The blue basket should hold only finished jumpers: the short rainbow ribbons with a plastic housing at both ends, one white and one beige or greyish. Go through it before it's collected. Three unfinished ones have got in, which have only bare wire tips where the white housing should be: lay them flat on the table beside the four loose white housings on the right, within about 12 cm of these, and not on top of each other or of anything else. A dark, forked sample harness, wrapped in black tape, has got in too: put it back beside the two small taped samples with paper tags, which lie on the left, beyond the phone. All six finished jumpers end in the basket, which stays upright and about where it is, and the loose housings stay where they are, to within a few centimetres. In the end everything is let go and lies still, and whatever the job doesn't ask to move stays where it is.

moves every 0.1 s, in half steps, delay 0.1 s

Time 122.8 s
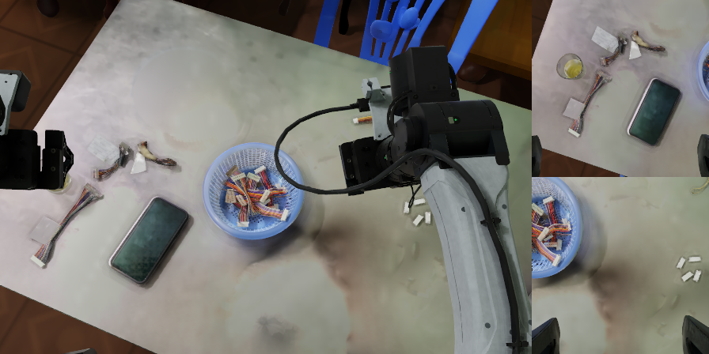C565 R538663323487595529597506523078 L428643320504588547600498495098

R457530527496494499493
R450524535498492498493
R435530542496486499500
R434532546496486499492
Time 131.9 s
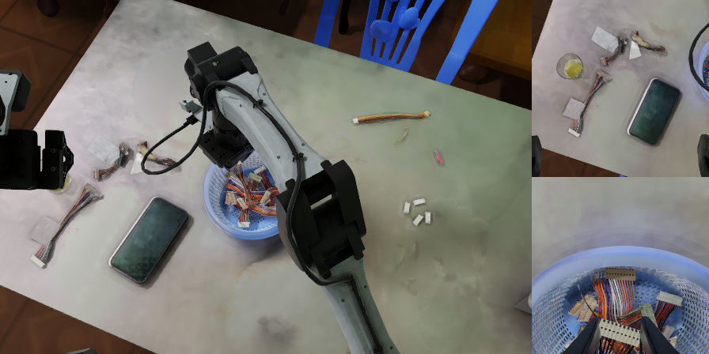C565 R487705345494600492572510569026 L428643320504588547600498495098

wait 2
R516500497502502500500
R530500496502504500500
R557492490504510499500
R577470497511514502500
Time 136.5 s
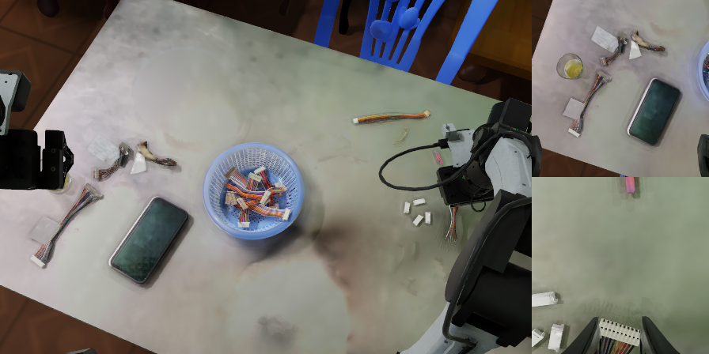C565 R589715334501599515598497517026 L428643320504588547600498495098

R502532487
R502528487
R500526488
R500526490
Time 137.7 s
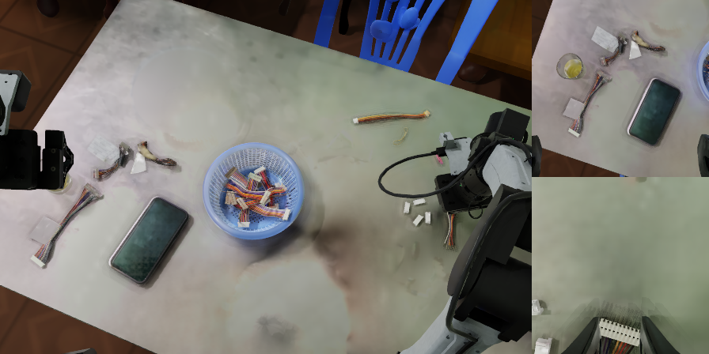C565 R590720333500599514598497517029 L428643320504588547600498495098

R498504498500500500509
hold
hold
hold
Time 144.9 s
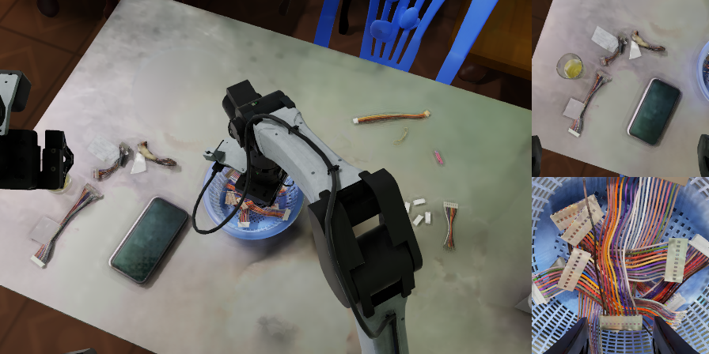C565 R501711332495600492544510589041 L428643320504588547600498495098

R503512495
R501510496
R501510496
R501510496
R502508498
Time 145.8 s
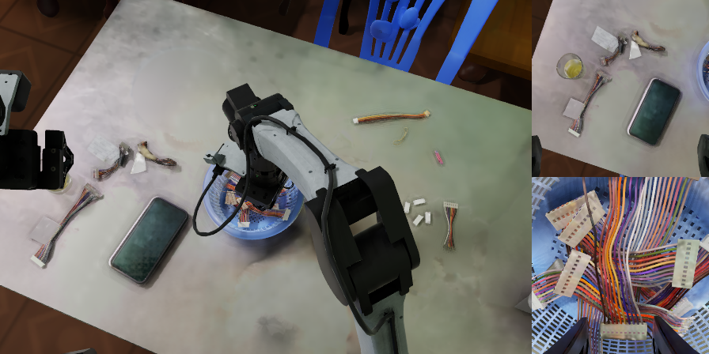C565 R501713331496599490544511589041 L428643320504588547600498495098

hold
R500498502500502500495
R500498502500500500495
R500498502500500500492
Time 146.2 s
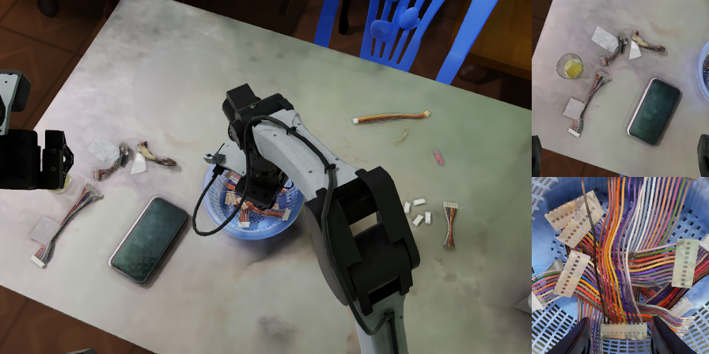C565 R501713331496599490545511589038 L428643320504588547600498495098

R500498502500500500492
R500498502500500500492
R500498502500500500492
R500498502500500500492
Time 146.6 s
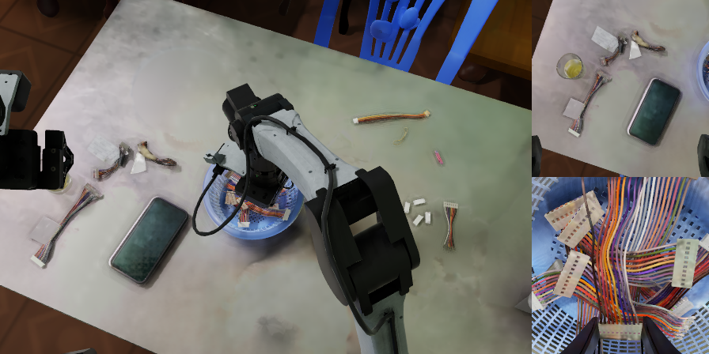C565 R501713331496599490545511589027 L428643320504588547600498495098

R500498502500500500492
R500498502500500500495
R498498502500500500495
R507480505505502503506
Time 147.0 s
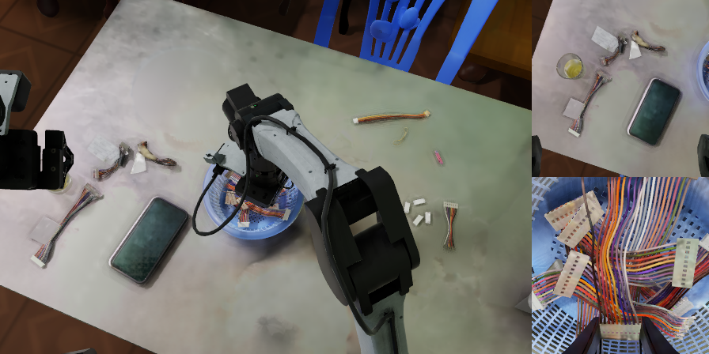C565 R501713331496599490545511589026 L428643320504588547600498495098

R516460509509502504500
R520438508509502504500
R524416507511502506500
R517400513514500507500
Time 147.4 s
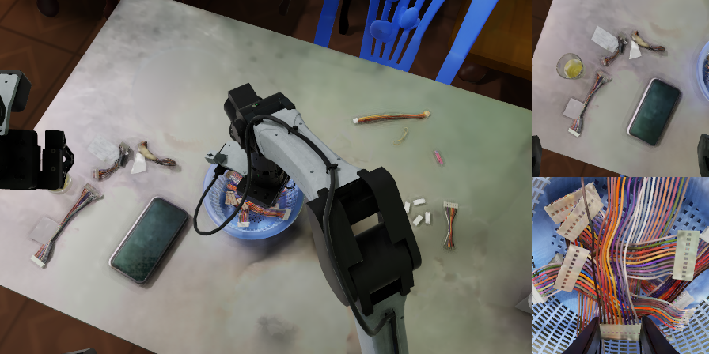C565 R503712330496599489546511588026 L428643320504588547600498495098

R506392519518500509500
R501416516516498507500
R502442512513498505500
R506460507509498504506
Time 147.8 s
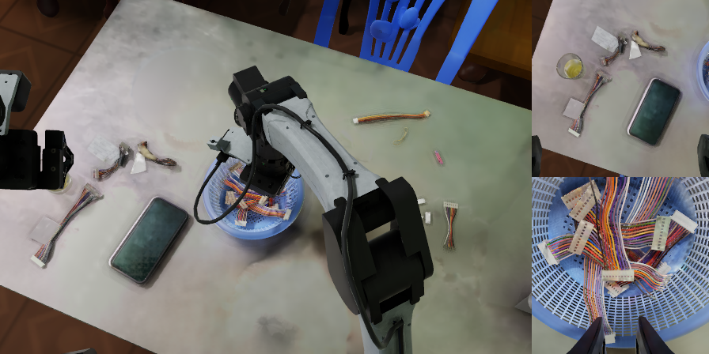C565 R504702331495600492547509588022 L428643320504588547600498495098

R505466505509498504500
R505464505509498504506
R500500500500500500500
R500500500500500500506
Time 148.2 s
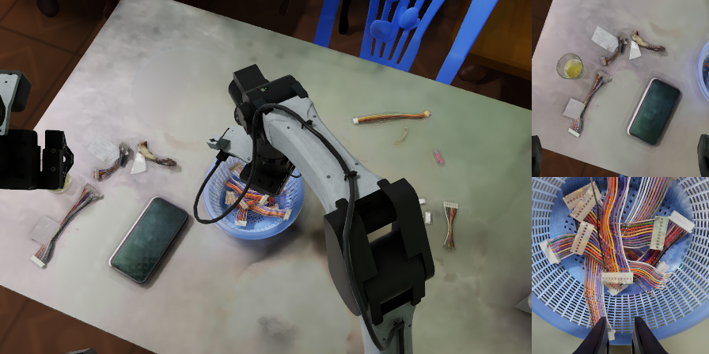C565 R504701331494600493546509588017 L428643320504588547600498495098

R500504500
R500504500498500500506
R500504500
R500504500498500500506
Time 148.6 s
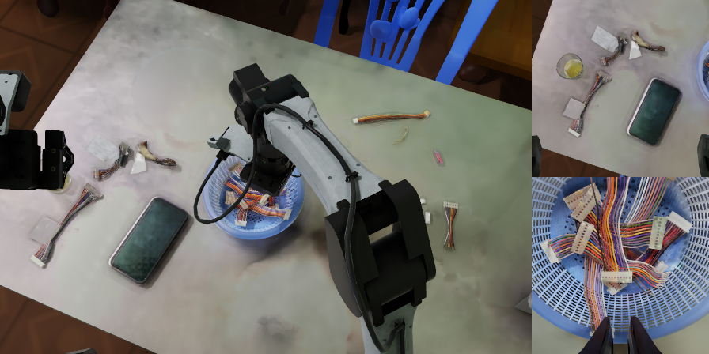C565 R504701332494600493546509588013 L428643320504588547600498495098

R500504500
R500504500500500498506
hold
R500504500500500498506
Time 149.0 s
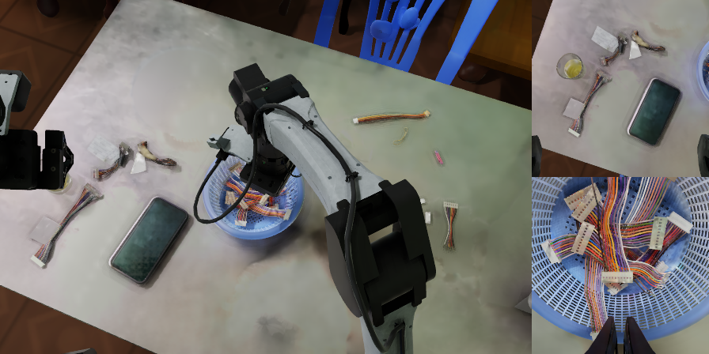C565 R504701331494600493546509588008 L428643320504588547600498495098

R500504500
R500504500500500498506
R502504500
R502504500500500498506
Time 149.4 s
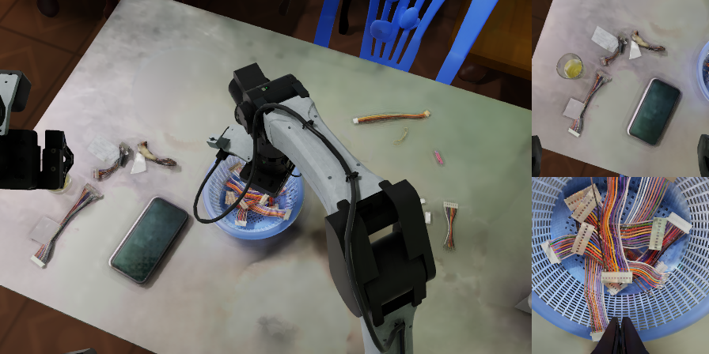C565 R504701332494600493546509588003 L428643320504588547600498495098

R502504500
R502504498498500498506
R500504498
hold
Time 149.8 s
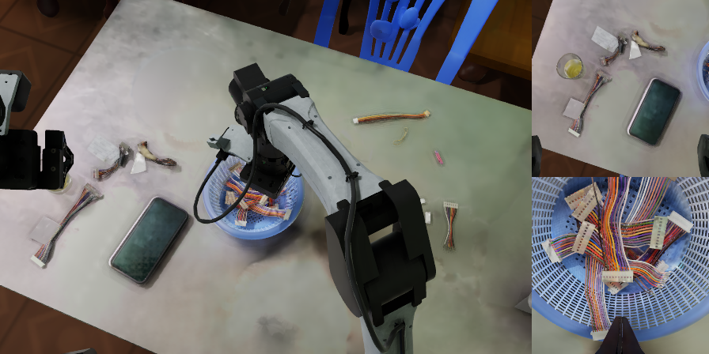C565 R504701331494600493546509588000 L428643320504588547600498495098

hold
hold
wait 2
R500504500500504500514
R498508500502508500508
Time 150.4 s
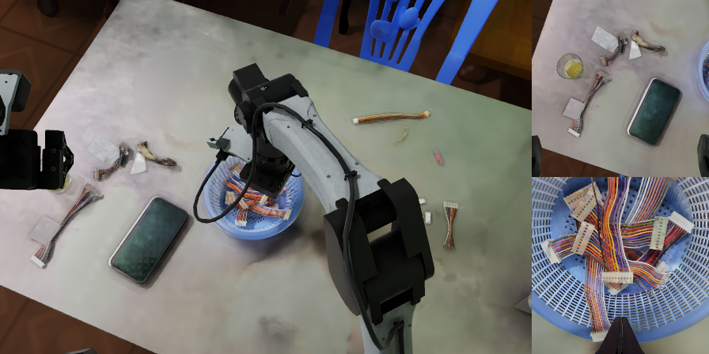C565 R504701331494600492546509588003 L428643320504588547600498495098

R496516501502516498516
R495522497499522496512
R495526497499522496508
R495528495499520494517
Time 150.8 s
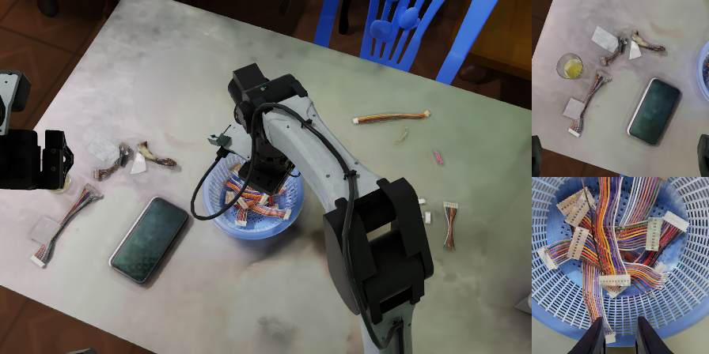C565 R503702332494600493552509585022 L428643320504588547600498495098

R494528493497520495517
R496530491497520495508
R496528493497518495500
R498524492499516494506
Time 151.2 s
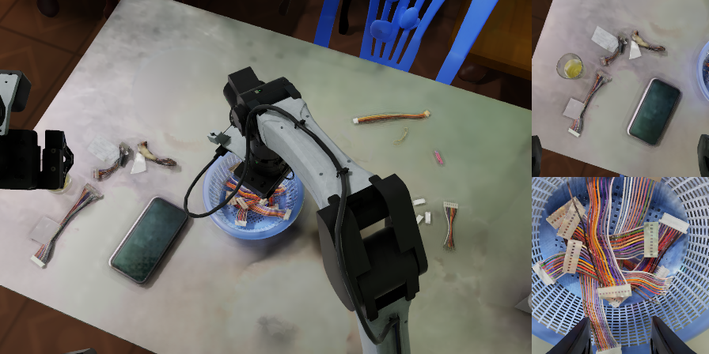C565 R502704333495600494560508580038 L428643320504588547600498495098

R498524490499514494506
R498520492499510496500
R502520489497506496500
R502518489497504496500
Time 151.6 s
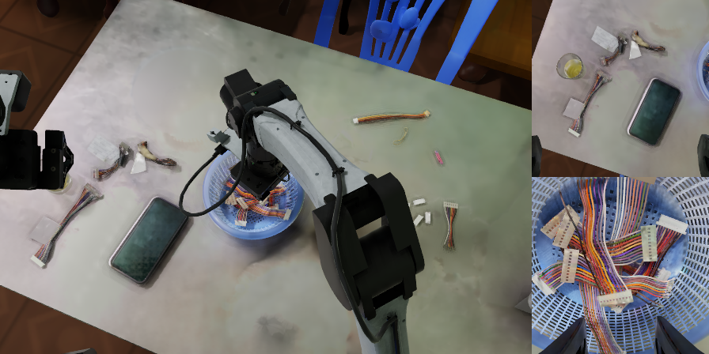C565 R501705333496600494564507576044 L428643320504588547600498495098

R502518489
R502518489
R502516489
R502512491
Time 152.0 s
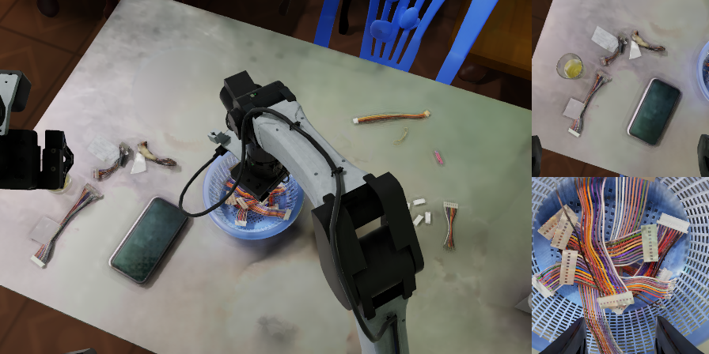C565 R502706332497600494565507575044 L428643320504588547600498495098

R501506496
hold
hold
hold
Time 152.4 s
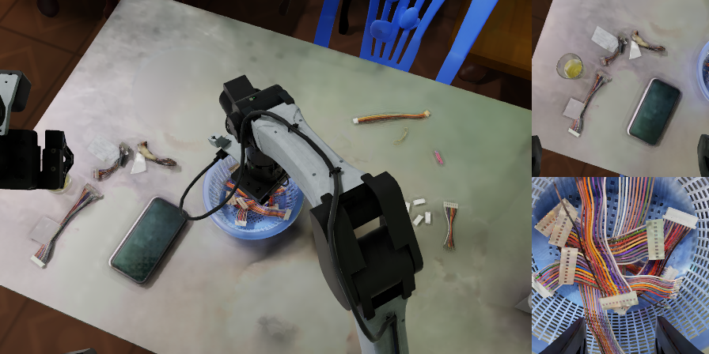C565 R502707331498600493566507575044 L428643320504588547600498495098

hold
R500508498
R501516496
R501520496
R502518498
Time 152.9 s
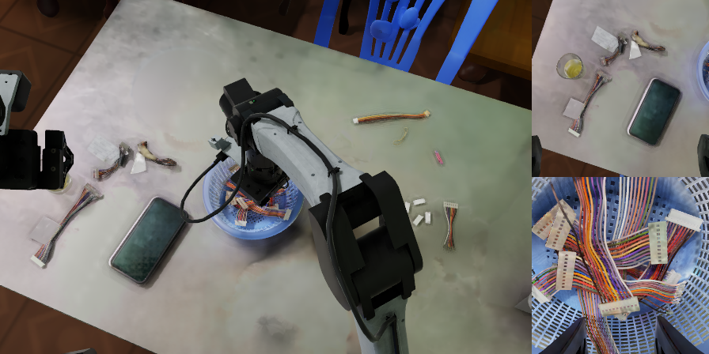C565 R502709331498600493566507575044 L428643320504588547600498495098

R500516500
R500518500
R498520500
R498518500
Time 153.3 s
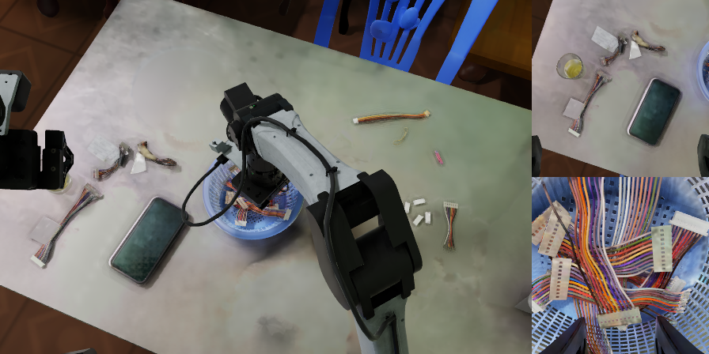C565 R502712331497600494566506575044 L428643320504588547600498495098

R500514500
R500510500
R500506500
R500504500
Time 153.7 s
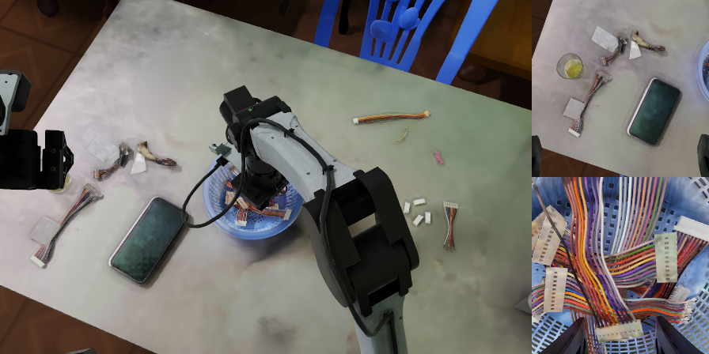C565 R501714331497600494566506575044 L428643320504588547600498495098

hold
hold
hold
hold
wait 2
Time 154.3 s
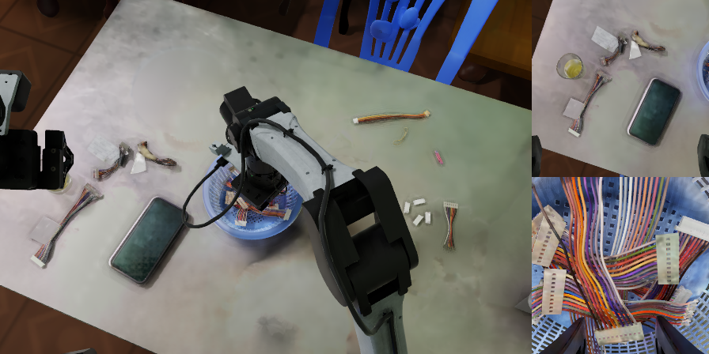C565 R501714331498600493566507575044 L428643320504588547600498495098

hold
R500500500500500500494
R500500500500500500494
R500500500500500500488
R500500500500500500488
R500500500500500500488
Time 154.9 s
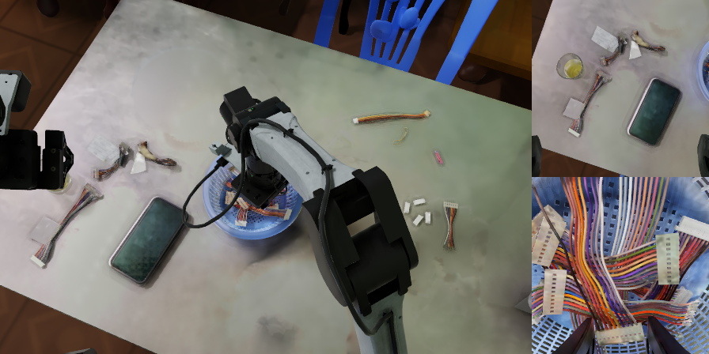C565 R501714331498600493566507575031 L428643320504588547600498495098

R500500502500500500488
R500500500500500500488
R500500500500500500494
R500500500500500500494
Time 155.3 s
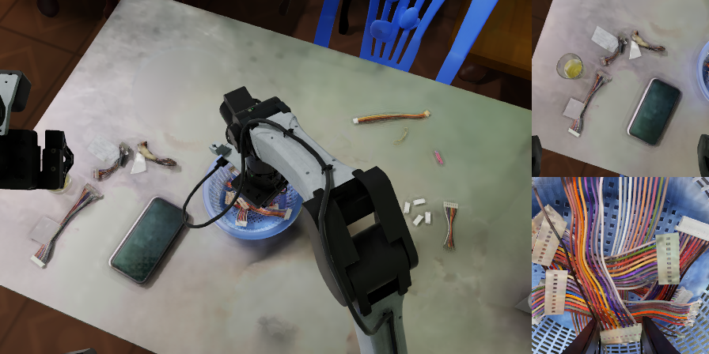C565 R501714331498600493566507575027 L428643320504588547600498495098

R496478509505500503494
R491458518509500506504
R491430518509500506500
R491404518512500508500
R491400516512500508500
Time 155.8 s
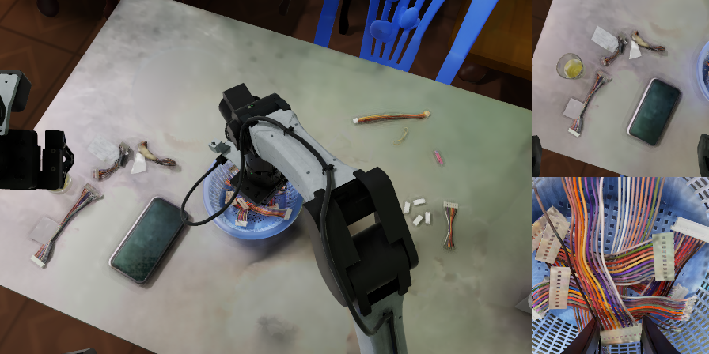C565 R501712332498600493566507575027 L428643320504588547600498495098

R493404514514500507500
R493420514514500507500
R495436513514500507500
R494448511512500508500
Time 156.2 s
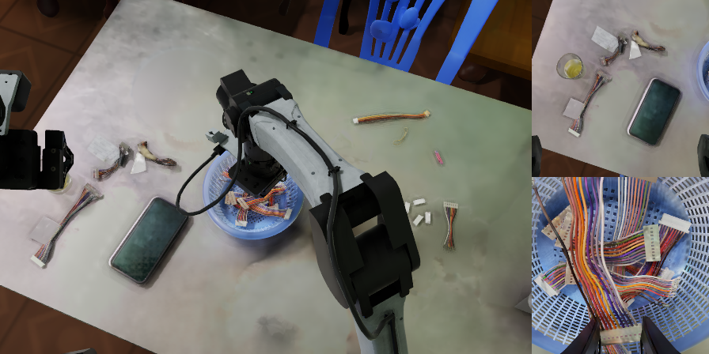C565 R501705332498600494566506575027 L428643320504588547600498495098

R496452509511500506500
R496452509511500506500
R496452509511500506500
R496456509509500506500
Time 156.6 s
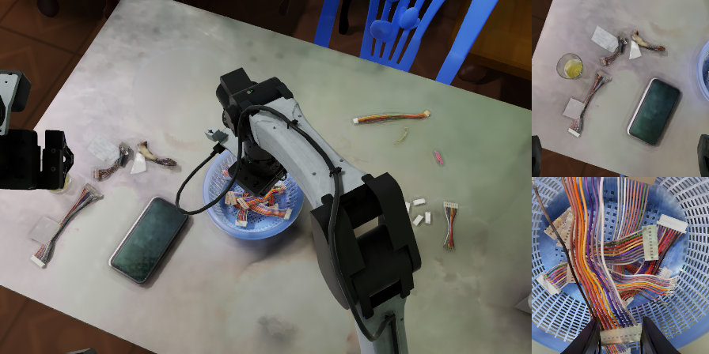C565 R501703333497600495566506575027 L428643320504588547600498495098

R497472507507500505500
R500490502
hold
R502506498
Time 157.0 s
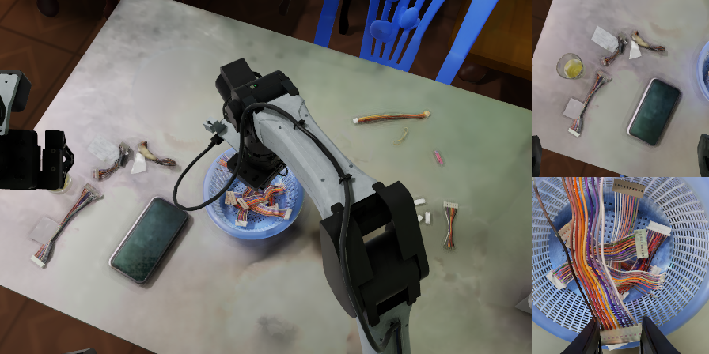C565 R500698334494600499565504576027 L428643320504588547600498495098

R502506498
R502506498
R502506498
R502504498
R502504498
R500504498
R500504498
R502504498
R515506493
R528508488
R551506477
R569498480505500503500
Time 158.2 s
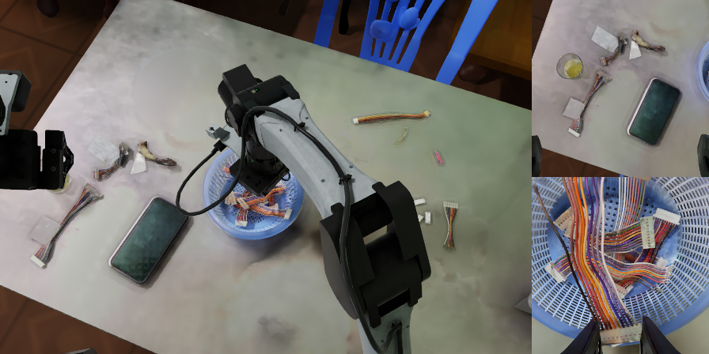C565 R502700331496600496565505575027 L428643320504588547600498495098

R576494481505500505500
R575494479505498505500
R575502477503496505500
R578504472501494506500
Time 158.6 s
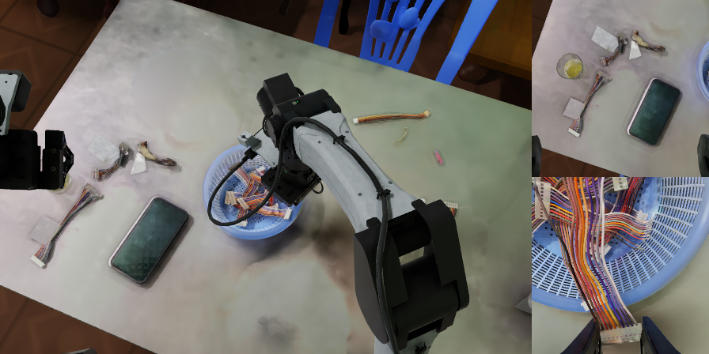C565 R515700327495600498567505574027 L428643320504588547600498495098

R551502481501494504500
R549502482503494505500
R555506481503494505500
R576506470501496506500
